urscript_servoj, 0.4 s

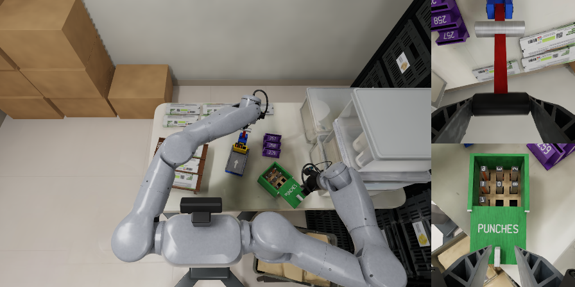R joints -17 25 2 -113 37 35 56, 254 -436 179, 23 20 -95, 67 -74 0, 24. L joints -14 -108 18 -42 24 -37 -52, 574 -203 298, 53 -17 -83, 31 95 0, 56. Camera -91 -32 1212, 48 -1 -88, -1 -100 1
servoj([-0.3027, 0.4393, 0.0386, -1.9732, 0.6398, 0.6155, 0.9749]) # right
rq_move(181) # right
servoj([-0.2384, -1.8889, 0.3058, -0.7343, 0.4177, -0.6402, -0.9093]) # left
rq_move(82) # left

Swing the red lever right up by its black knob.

rq_move(164) # right
servoj([-0.2361, -1.8887, 0.3058, -0.7346, 0.4159, -0.6489, -0.9042]) # left
rq_move(45) # left
